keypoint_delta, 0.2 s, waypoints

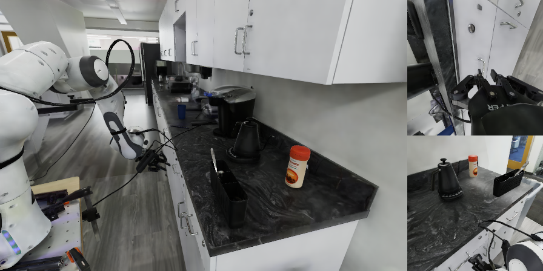R -210 607 1023, 71 63 29, -61 77 -18, 34. Camera 710, 1 37 93, 100 -2 0

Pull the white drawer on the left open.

R501502503495505502500498504
